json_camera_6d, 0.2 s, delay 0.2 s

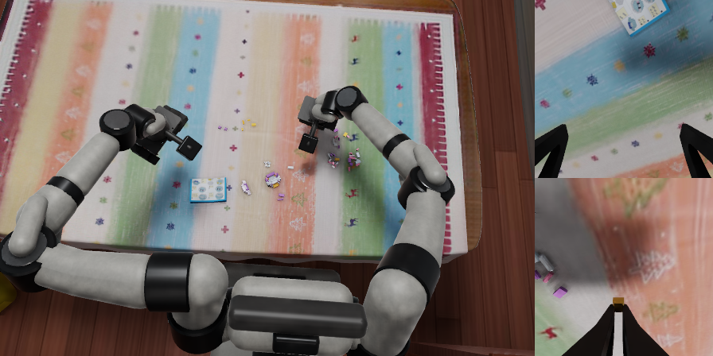R 139 -157 1276, 3 14 99, -94 -34 7, 6. L -248 -84 1110, 0 29 96, -53 81 -25, 89. Camera 1221, 0 -29 -96
{"right": {"position": [0.139, -0.157, 1.276], "rotation": [-0.347, 0.930, -0.126, -0.938, -0.340, 0.073], "gripper": 0.006}, "left": {"position": [-0.248, -0.084, 1.110], "rotation": [0.850, 0.505, -0.150, -0.527, 0.813, -0.247], "gripper": 0.089}}

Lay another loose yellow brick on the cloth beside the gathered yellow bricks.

{"right": {"position": [0.085, -0.155, 1.275], "rotation": [-0.482, 0.865, -0.137, -0.876, -0.472, 0.098], "gripper": 0.001}, "left": {"position": [-0.248, -0.084, 1.110], "rotation": [0.850, 0.505, -0.150, -0.527, 0.813, -0.248], "gripper": 0.090}}
